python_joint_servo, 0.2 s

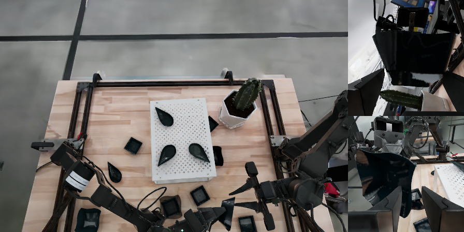R joints 50 61 34 10 39 17, -183 -161 246, -16 96 -21, 98 14 -11, 23. L joints -33 137 99 49 -57 88, -217 -119 245, 39 -91 12, -16 -19 -97, 69. Camera -191 22 914, 39 -1 -92, -2 -100 0
right.servo_j([0.866, 1.069, 0.599, 0.182, 0.679, 0.305])
right.gripper.move(0.023)
left.servo_j([-0.579, 2.392, 1.730, 0.862, -0.995, 1.535])
left.gripper.move(0.069)

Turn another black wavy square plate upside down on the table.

right.servo_j([0.914, 1.010, 0.587, 0.122, 0.726, 0.326])
right.gripper.move(0.025)
left.gripper.move(0.027)
